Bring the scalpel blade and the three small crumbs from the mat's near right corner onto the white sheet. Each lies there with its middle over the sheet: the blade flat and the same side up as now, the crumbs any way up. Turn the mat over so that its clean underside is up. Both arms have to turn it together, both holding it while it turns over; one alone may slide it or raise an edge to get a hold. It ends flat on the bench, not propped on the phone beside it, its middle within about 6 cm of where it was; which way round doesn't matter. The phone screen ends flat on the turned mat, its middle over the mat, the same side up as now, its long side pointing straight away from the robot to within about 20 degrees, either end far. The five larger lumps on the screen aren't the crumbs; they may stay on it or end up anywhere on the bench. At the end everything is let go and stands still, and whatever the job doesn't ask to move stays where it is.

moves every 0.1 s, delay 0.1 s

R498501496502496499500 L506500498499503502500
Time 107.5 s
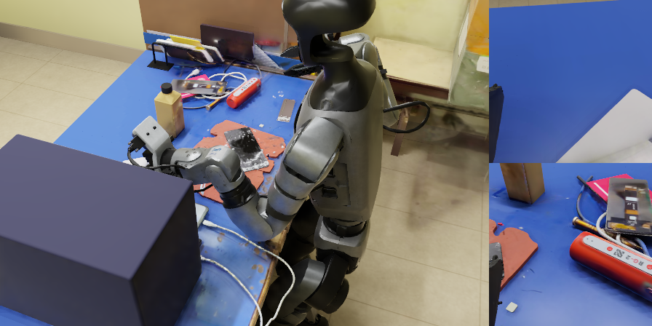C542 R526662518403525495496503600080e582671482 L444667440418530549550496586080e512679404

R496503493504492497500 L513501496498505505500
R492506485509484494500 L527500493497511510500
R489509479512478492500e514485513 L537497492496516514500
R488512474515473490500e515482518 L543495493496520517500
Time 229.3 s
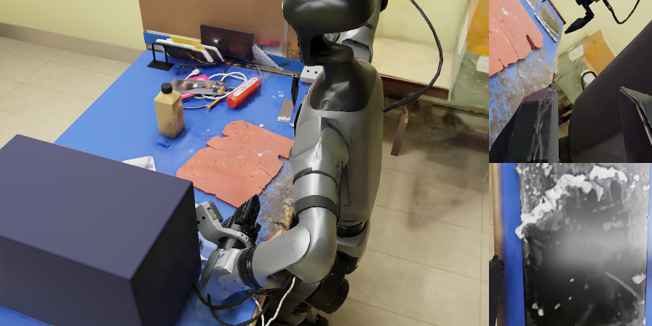C542 R545692511489592463405502532080e569612512 L506673415530497595553418481028e523640358

R501509501
R502507502
R502506502
R502505501
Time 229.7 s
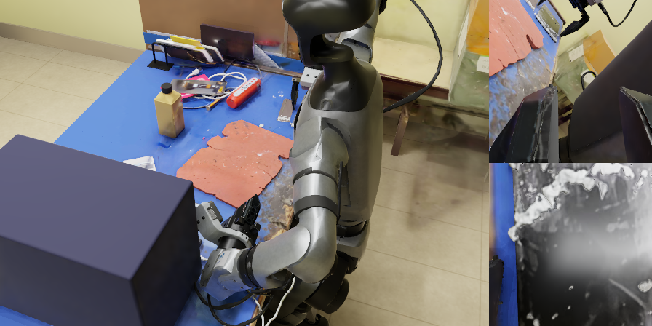C542 R545695511489592463405501531080e569614513 L506673415530497595553418481028e523640358

R501506501
R502507501
R502507500
R502507499
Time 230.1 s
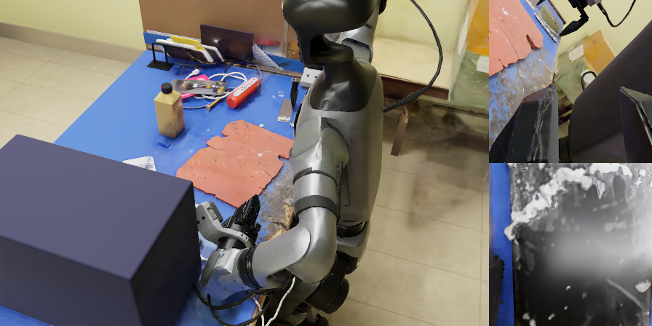C542 R545695511488592463405500531079e568615513 L506673415530497595553418481028e523640358

R503506499501500498494
R503506499501501498494
R503507500501501498488
R503505499500501498488
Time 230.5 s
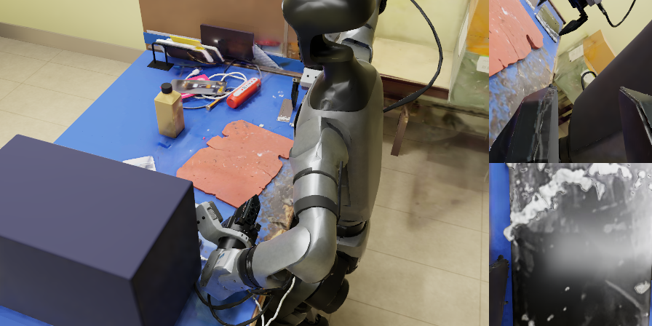C542 R545695511488592463405500530071e568615513 L506673415530497595553418481028e523640358

R503505500500501498488
R503504501501501498488
R503500501501501498494
R503495501501501498494
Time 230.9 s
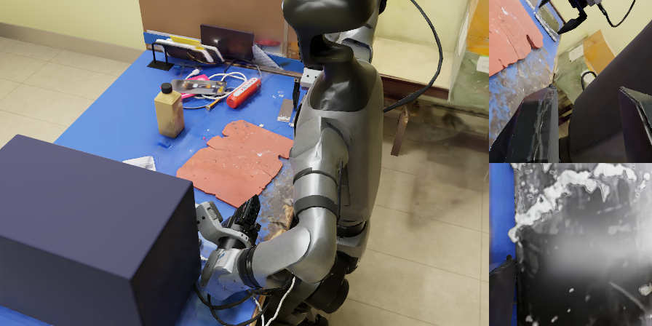C542 R545695511488592463405500530067e569614512 L506673415530497595553418481028e523640358

R503487501500501498494
R502479502500501499504
R498479499
R496482498
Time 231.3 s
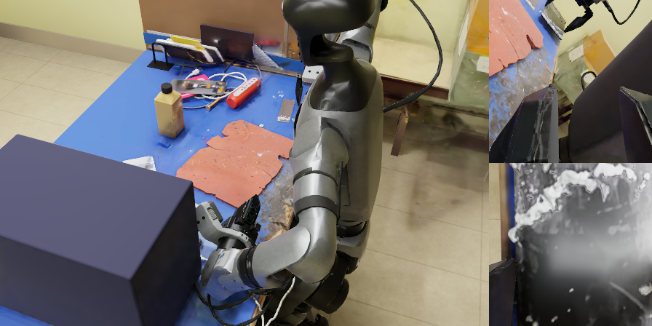C542 R547690512491593464405503532067e569611511 L506673415530497595553418481028e523640358

R495490498
R496494499
R496498500
R496498501
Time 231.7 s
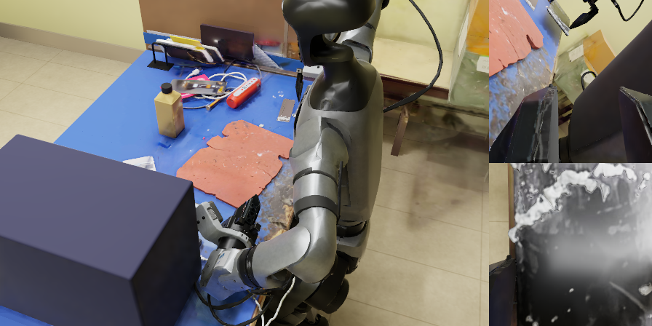C542 R547688511491593463405503531067e569609510 L506673415530497595553418481028e523640358

R497498501
R496498501
R496498501
R497498501
R497498501
R497498501
R497498501
R497498501
R497499501
R497499501
R497496500
R496493499501499501500
R490490494501493501500
R484490488500489501500
R478493481500482500500
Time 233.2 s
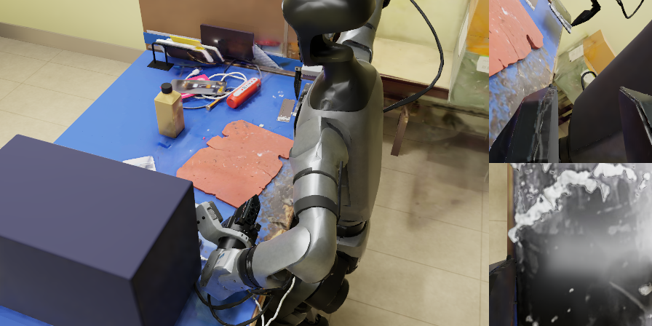C542 R544685509492592463403502525067e569609509 L506673415530497595553418481028e523640358

R475496477501477500500
R471499474501474500500
R470500473501473500500
R469499474502474500500
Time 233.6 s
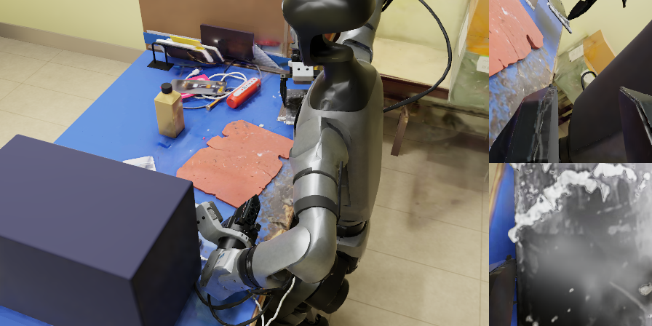C542 R535685500503592460400502497067e567613512 L506673415530497595553418481028e523640358

R469498475503474501500
R469498476503474502500
R470498477503474501500
R470498477503474501500
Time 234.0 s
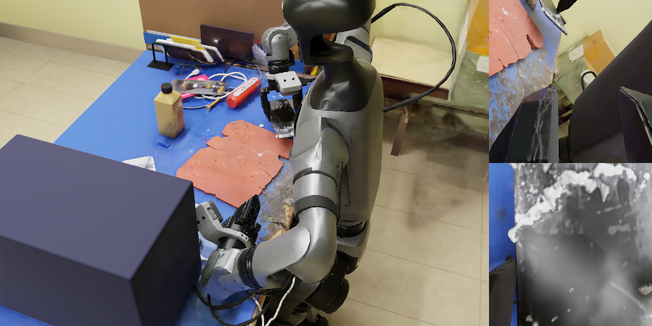C542 R524685489516592463407502465067e559626517 L506673415530497595553418481028e523640358

R469497478503475501500
R469498479503476502500
R470499478502476501500
R471499478502475501500
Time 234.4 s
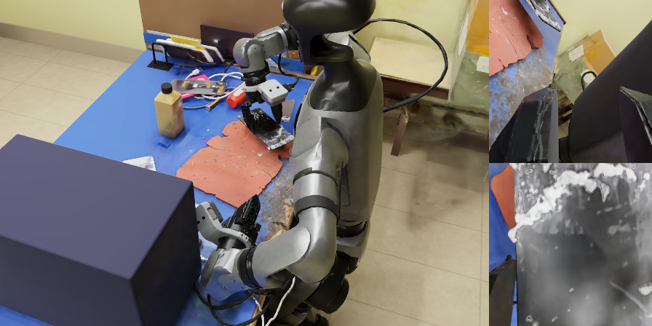C542 R514684480526592470422502437067e542636516 L506673415530497595553418481028e523640358

R470499477502475501500e448496480
R471499478502475501500
R473501475500475500500
R477504478499479500500
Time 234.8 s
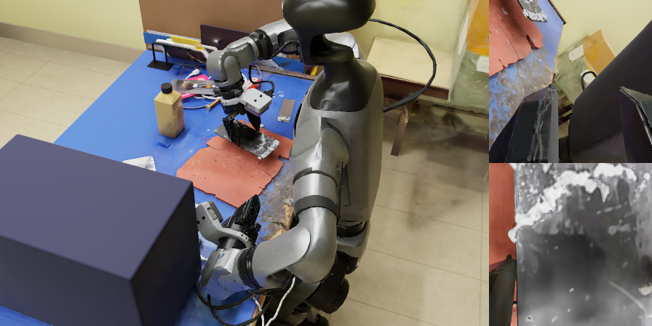C542 R503685471533592481446502416067e526638508 L506673415530497595553418481028e523640358

R480506483500483500500
R487511490500490501500
R491514494499494501500
R493513497499497502500
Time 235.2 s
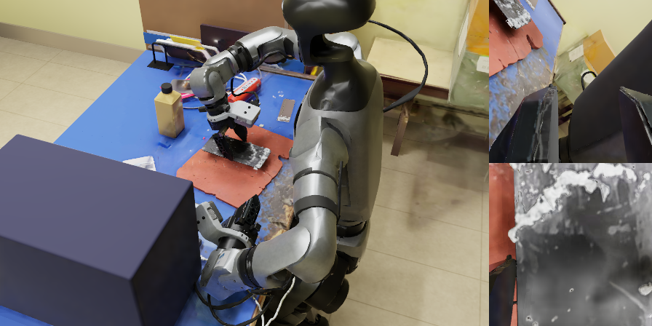C542 R499690467537592487459503409067e517638500 L506673415530497595553418481028e523640358

R495511497499498502500e494495493
R495506498500499503500e494489495
R497502497
R498501496
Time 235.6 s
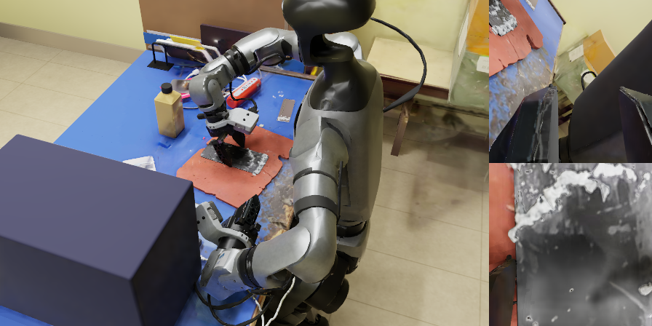C542 R499693467536592487461503408067e516638499 L506673415530497595553418481028e523640358

R498500496
R498500496500499501514
R498499496500499501513
R498499495499500501509e496492496
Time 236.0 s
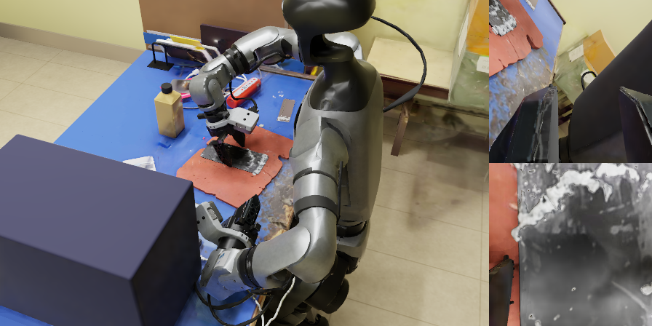C542 R499693468537592489462504408076e516637499 L506673415530497595553418481028e523640358

R497500492e496492496
R498500492
R497500492
R497500492
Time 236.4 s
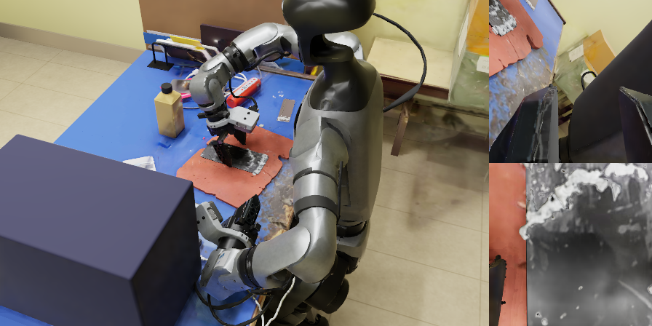C542 R499693468536592489462504408077e515635498 L506673415530497595553418481028e523640358

R497500493
R497500492
R497500492
R497500492
R497500492
R497500492
R497500492
R497500492
R497497492
R497493492
R498485494499502501500
R499478496498502501500
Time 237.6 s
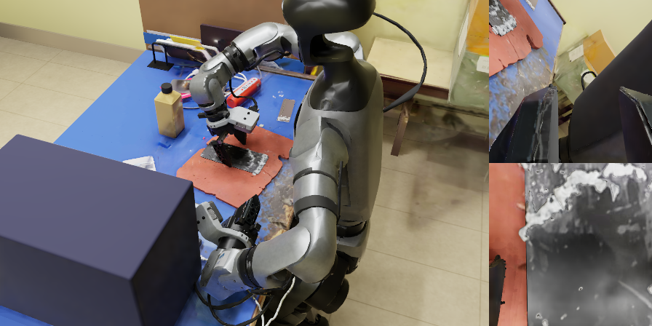C542 R499692468536592488459504409079e516633500 L506673415530497595553418481028e523640358

R504470504498506501500e508470511
R508467510498511501500e516465517
R516466519499518501500
R522469523498521500500
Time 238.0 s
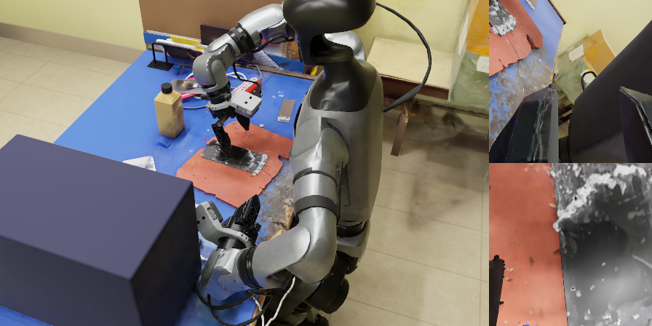C542 R502682474533593482446503416079e523624505 L506673415530497595553418481028e523640358

R522469524499521500500
R520471521498519500500
R514478515499514501500
R510484510499510501500
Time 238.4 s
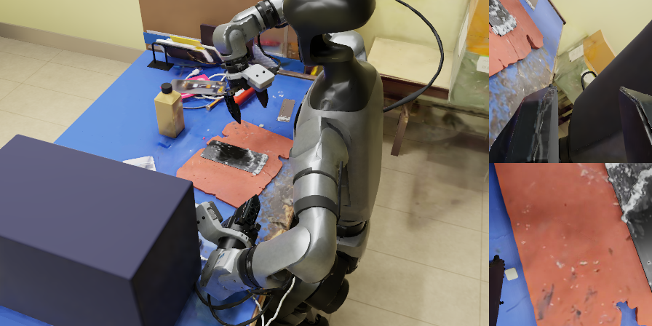C542 R509673485527593474425503434079e536618513 L506673415530497595553418481028e523640358

R503490502499504501500
R499493499
R497495496
R497495496
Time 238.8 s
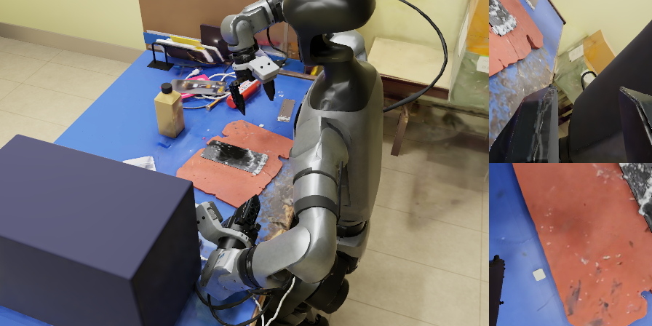C542 R511672486527592472422503437079e540616514 L506673415530497595553418481028e523640358

R497496496
R496496497
R496496497
R496496497
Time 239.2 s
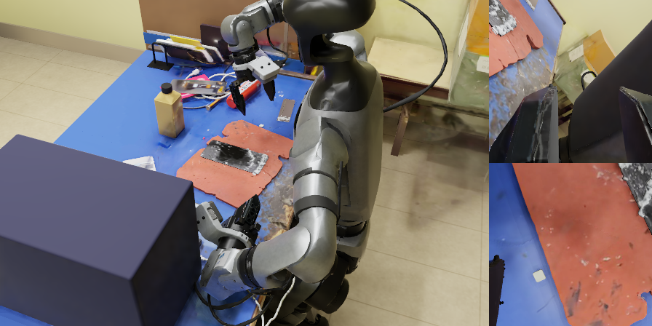C542 R511672486527592472422503437079e540616514 L506673415530497595553418481028e523640358

R496496497
R496496497
R496496497
R496496497
R496496497
R497496497
R497497498
R498498499
R499499499
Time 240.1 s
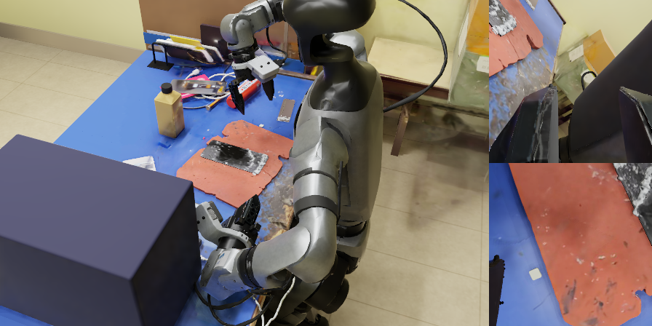C542 R510671486526593472423502437079e540616514 L506673415530497595553418481028e523640358

R499499499
R499499499
R499499499
R499499499
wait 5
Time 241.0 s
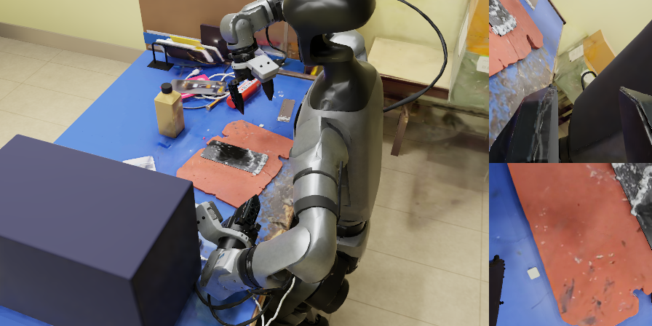C542 R510671485525593472423502437079e540616514 L506673415530497595553418481028e523640358

hold
hold
hold
hold
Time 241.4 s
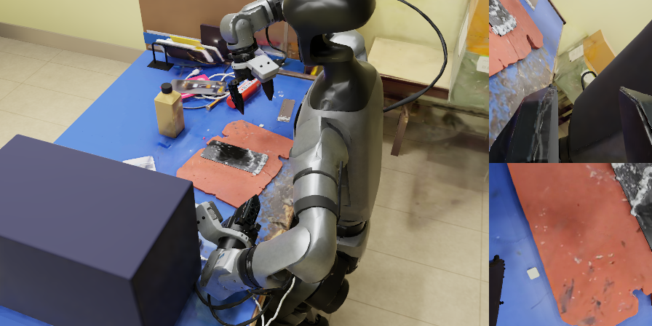C542 R510671485525593472423502436079e540616514 L506673415530497595553418481028e523640358

hold
hold
hold
hold
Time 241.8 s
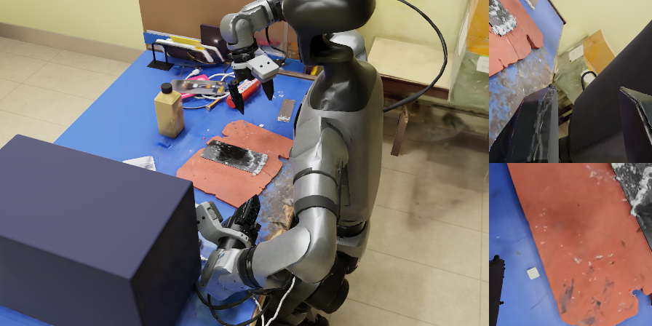C542 R510671485525593472423502436079e540616514 L506673415530497595553418481028e523640358

done
